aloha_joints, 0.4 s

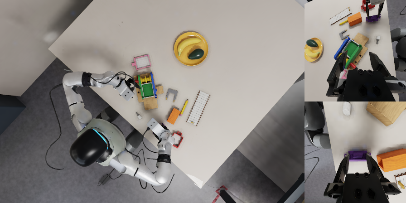R joints -46 -78 68 -17 28 24 52, 215 -160 32, -2 37 -93, 100 1 -2, 45. L joints -53 76 -46 -26 -41 30 -48, 269 62 150, 21 -67 -71, -96 1 -29, 61. Camera 266 -65 1327, 3 3 -100, 71 -70 0
[-0.929, 1.323, -0.801, -0.445, -0.720, 0.525, -0.831, 0.74, -0.808, -1.362, 1.179, -0.305, 0.497, 0.413, 0.905, 0.55]

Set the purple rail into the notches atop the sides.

[-0.929, 1.323, -0.801, -0.445, -0.720, 0.525, -0.831, 0.73, -0.802, -1.345, 1.186, -0.298, 0.489, 0.415, 0.889, 0.00]
